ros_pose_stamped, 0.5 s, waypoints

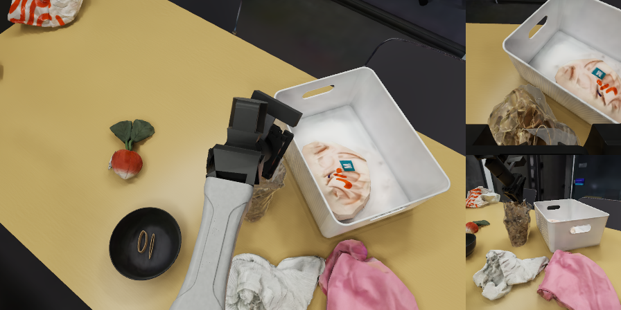R 462 116 213, 68 -7 -73, -8 -100 2, 37. Camera 157 4 863, 39 24 -89, 51 -86 -1
pose: {position: {x: 0.4616, y: 0.1156, z: 0.2130}, orientation: {x: 0.929, y: -0.035, z: 0.368, w: 0.022}}
gripper: {position: 0.0369}

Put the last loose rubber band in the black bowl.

pose: {position: {x: 0.4615, y: 0.1159, z: 0.2185}, orientation: {x: 0.925, y: -0.036, z: 0.379, w: 0.017}}
gripper: {position: 0.0366}
